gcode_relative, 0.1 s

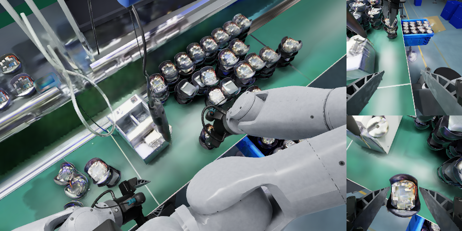R 173 -376 95, 28 13 -95, 41 -91 0, 65. L 125 -91 107, -6 -70 -71, -100 9 0, 81. Camera 45 -114 841, 32 -24 -92, -61 -79 -1

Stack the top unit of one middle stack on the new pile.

T1 G91 G1 X-0.9 Y-0.1 Z8.0 A0.2 B-0.3 C-0.1 S73.3
T2 G91 G1 X0.0 Y0.0 Z0.0 A0.0 B0.0 C0.0 S82.6
